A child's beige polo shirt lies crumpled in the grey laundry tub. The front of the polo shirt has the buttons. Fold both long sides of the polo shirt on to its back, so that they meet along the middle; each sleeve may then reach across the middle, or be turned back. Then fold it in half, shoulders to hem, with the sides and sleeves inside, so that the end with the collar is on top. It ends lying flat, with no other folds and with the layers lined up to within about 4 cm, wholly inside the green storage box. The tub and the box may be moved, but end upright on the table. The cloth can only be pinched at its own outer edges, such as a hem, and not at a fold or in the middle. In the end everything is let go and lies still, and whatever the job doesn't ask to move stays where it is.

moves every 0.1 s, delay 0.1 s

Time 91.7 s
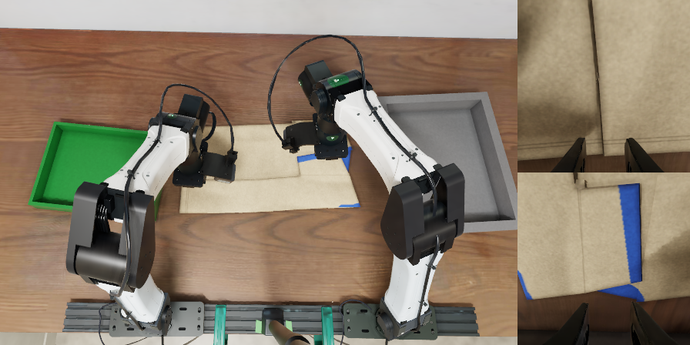C571 R547702330513599499496502600026 L469714320501600502494502400025

R488478529503499510500 L499482514501496500500
R479471527504498508500 L497474506501492500500
R460485534507498508500 L495477496504480499500
R444503540508498509500 L494481493509469497500
R437522538506498508500 L492484485510461496500
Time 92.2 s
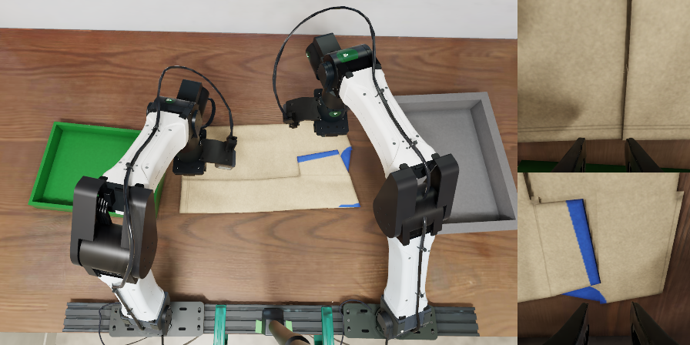C571 R539697345502600506495495600026 L469708323501600505507505400025

R438530535505499508500 L491489479509458495500
R454522526505501507500 L491494477508456493500
R466511520505502506500 L490496477507455492500
R479497512504502505500 L490497477507455490500
R486491507504502504500 L490498478507455489500
